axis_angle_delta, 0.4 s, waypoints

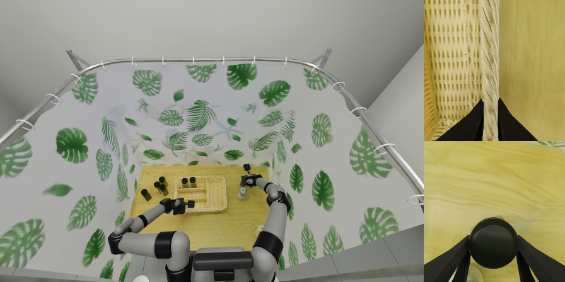R 545 -244 105, 49 7 -87, 15 -99 0, 44. L 353 209 69, -1 -26 -97, -100 2 1, 13. Camera -66 33 1265, 65 -3 -76, -5 -100 -1

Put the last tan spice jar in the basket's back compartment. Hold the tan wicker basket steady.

right position: -0.1 0.4 2.5; rotation: -0.64 0.13 0.76 0.9; gripper: 0.0
left position: 0.2 0.2 0.0; rotation: 0.63 -0.50 0.59 0.7; gripper: 0.0
